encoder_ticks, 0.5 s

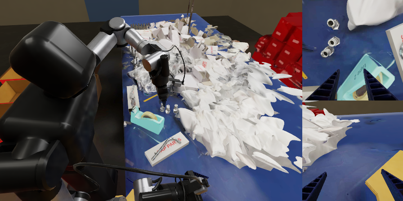R joints -10 -11 -3 -115 -18 44 -96, 535 -222 109, 95 15 -27, 15 -99 0, 103. L joints 78 137 89 -112 97 68 30, 394 236 148, 21 -3 -98, 9 -99 5, 48. Camera 281 -384 778, 5 71 -70, 100 -6 1
1936,1926,2015,735,1845,2544,959,103,2933,3610,3065,774,3152,2827,2393,48

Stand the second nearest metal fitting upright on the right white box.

1936,1926,2015,735,1845,2544,959,103,3012,3531,3024,785,3084,2731,2600,48
